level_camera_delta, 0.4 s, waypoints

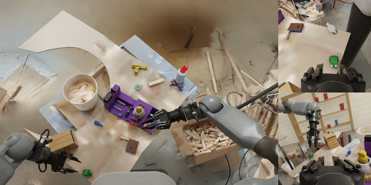R 28 964 308, -94 27 -22, -15 26 95, 24. L -267 1053 143, 61 78 -13, -24 2 -97, 40. Camera 1113, 1 90 44, 100 -1 0

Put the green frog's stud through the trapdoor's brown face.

R498499496495502507499 L506509487499506502499
